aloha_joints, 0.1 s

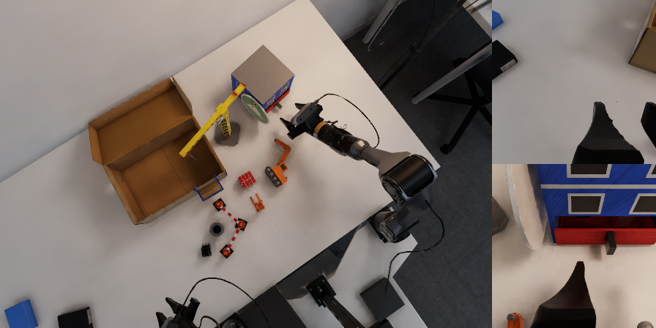R joints 3 110 -48 -21 -25 16, 468 -251 57, 80 15 -58, 19 -98 1, 66. L joints 18 29 -27 3 39 -4, 189 373 208, 72 32 -62, 40 -92 -2, 35. Camera 270 65 1088, 13 -9 -99, -56 -83 0
[0.309, 0.512, -0.480, 0.059, 0.680, -0.070, 0.36, 0.059, 1.912, -0.836, -0.360, -0.443, 0.271, 0.66]

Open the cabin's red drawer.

[0.309, 0.512, -0.480, 0.059, 0.680, -0.070, 0.36, 0.059, 1.916, -0.840, -0.351, -0.444, 0.280, 0.64]
